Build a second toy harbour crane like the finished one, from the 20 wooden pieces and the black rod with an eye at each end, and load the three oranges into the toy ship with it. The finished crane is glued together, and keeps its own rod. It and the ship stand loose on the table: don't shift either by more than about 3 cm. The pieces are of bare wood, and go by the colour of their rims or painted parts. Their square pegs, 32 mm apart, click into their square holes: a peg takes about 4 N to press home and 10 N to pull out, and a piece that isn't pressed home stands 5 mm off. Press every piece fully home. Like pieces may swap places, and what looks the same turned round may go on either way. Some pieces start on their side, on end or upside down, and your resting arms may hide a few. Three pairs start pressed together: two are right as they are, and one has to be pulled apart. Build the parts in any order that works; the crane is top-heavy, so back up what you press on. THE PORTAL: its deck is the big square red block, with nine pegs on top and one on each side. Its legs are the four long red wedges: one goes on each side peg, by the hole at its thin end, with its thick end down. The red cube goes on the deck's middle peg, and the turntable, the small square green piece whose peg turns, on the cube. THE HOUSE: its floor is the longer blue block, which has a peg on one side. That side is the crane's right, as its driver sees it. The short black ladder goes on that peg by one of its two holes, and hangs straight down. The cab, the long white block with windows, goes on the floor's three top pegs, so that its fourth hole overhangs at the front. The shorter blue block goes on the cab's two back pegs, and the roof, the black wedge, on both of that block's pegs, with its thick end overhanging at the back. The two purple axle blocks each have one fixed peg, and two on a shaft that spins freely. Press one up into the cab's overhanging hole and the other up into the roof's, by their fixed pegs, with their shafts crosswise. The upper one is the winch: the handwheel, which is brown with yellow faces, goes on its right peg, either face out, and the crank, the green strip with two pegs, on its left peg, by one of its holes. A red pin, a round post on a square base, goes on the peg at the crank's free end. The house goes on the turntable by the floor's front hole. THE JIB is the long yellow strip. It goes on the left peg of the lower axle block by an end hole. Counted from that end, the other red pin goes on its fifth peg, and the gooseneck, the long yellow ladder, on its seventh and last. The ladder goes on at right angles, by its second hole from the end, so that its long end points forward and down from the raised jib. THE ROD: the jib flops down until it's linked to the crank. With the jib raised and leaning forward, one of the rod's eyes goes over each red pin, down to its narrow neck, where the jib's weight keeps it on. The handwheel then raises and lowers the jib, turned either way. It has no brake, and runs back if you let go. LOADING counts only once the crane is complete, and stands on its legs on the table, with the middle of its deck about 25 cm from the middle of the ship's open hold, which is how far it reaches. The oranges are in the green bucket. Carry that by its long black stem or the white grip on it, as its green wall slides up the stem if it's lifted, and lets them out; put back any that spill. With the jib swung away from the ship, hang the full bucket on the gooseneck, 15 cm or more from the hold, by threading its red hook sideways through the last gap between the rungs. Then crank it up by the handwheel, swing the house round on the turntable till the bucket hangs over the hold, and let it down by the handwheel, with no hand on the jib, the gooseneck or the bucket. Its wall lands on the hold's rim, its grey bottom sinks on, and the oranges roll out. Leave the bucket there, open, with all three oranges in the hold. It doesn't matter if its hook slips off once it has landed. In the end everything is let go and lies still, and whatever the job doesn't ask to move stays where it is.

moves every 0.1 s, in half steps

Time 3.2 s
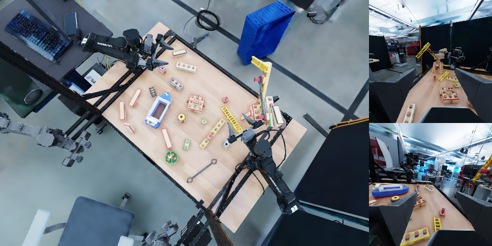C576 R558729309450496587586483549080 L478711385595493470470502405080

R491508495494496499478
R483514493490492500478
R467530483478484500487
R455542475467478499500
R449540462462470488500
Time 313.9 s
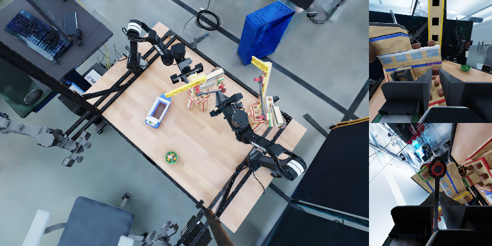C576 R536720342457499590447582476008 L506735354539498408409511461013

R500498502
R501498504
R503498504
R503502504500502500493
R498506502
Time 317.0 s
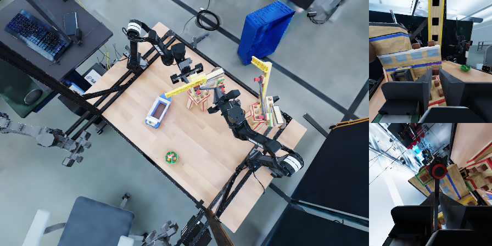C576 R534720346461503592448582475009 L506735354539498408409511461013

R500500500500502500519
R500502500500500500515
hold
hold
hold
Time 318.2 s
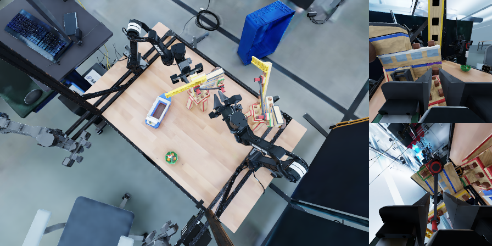C576 R535720338460502591448581475025 L506735354539498408409512461013

R482494452500486502500 L500500500508500485490
R478494465500488502500 L502500500510498474490
R487496484500494502500 L500500500515498465490
R495498493 L500500500516498461490
R502500500 L500498500518498459490
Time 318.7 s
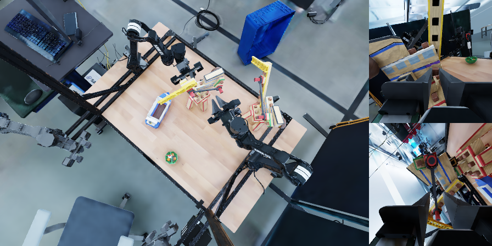C576 R531719332454502589448581472025 L506735354539498408415538463013

L500500502518498459490
L500500500516496461490
L502500498516492463490
L501500492512478476490
L502498488506466485490
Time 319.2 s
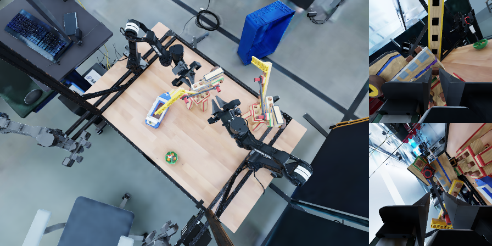C576 R531719332454502589448581471025 L506735353547497412434565463013

L502500486501456496490
L504500485500450500490
L502500486500450500490
L504500489500452500490
L503500493500464500490
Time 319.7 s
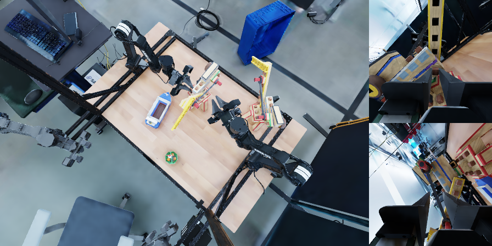C576 R531719332454502589448581472025 L507735349578498437454566440013

L501500496500476500490
L502500502502488500490
L500502502
hold
hold
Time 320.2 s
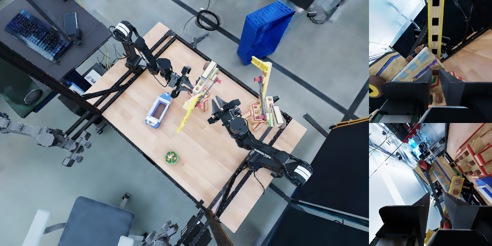C576 R531719332454502589448581472025 L507735349582498443459566437013

hold
hold
hold
hold
R494502491505494491515 L500500500500500500519
R487500482507490483515 L500498500500500500519
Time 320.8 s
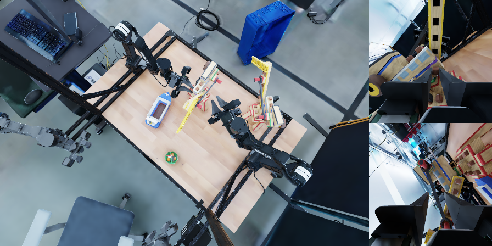C576 R531719331452502588451583472035 L507735349583498444459566437022

R473502460518478463509 L496500503500500500515
R464504441526470449500 L492500501
R462508427535464442500 L482496517
R464510425537462441500 L476490526500500502500
R463514423541460443500 L478478542501498508500
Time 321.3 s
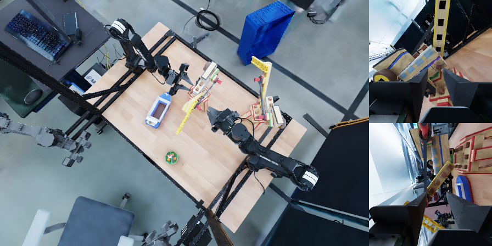C576 R522720316431507572499599489040 L504733354583499445459566437030

R465514425544460446500 L484464553500496510500
R465516425547458452500 L486458563500494512500
R466516427551458453500 L482454566498496514500
R460520427554456457500 L495454570497494521500
R456520430554454461500 L506452572496492523500
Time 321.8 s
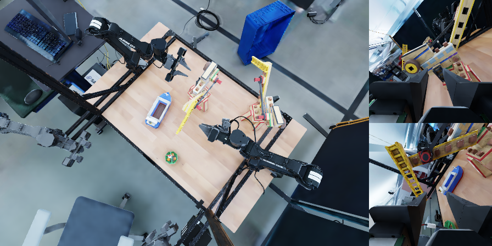C576 R513724297413514547534586537040 L502723371586510449454559434030

R451522433555454467500 L535460567492490526500
R447524434558454470500 L561466561490490524500
R443530434561452474500 L559476541491492518500
R439530435561450478500 L545488529494494511500
R438536433562450484500 L522498511497500505500
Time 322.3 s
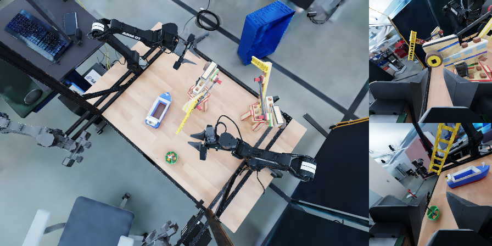C576 R499731281403520516524546585040 L513717383587521455451547426030

R440540431561450488500 L507498503
R446544430560452492500 L499498496
R450546431556454495500
R465536449542466497500
R478524465528476499500
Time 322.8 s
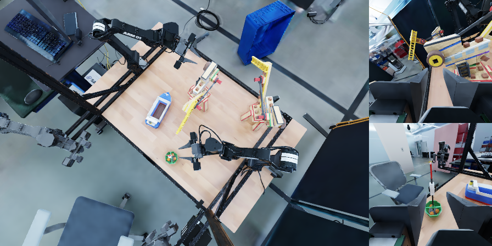C576 R487741265404525490490503599040 L514717383587521455451546426030

R491512483512488500500
R497502494504496501500
hold
hold
hold
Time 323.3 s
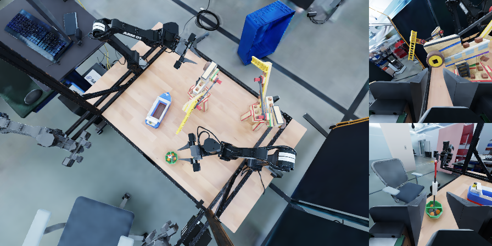C576 R487742264404525487487500599040 L513717383587521455451546426030

hold
R490504500500500500492 L500500500500498500540
R479506497500500500492 L500500500500498500540
R463508494500500500495 L503500495502500500527
R450512494 L509500492502502500507
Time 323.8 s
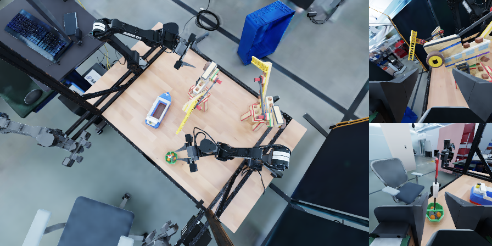C576 R481744263404525487486500599033 L514717382587521455451547427069

R450512494 L521498482506502497500
R459510495 L530500475508502497500
R473506496 L536500472506502497500
R482502499 L536504474504502497500
R492502499 L533504478
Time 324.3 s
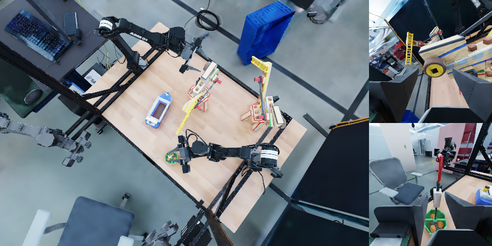C576 R474746262404525487486500599033 L522718376586521453450551430069

L528504483
L519502491
L511502494
L506500497
hold
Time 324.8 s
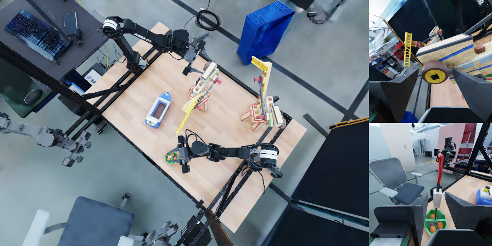C576 R473746262404525487486500599033 L525719374586521453450551430069

hold
hold
hold
R500500502500500500467 L500500500500498500460
R500500500500500500467 L500500500500500500460
R500500500500500500480 L500500498500500500460
